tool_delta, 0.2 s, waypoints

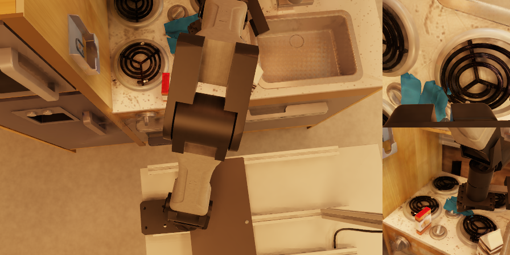R 3 765 344, -10 96 25, 40 27 -88, 0. Camera 804, 0 98 19, 100 0 0

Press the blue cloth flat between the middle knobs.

R500505513496498502500
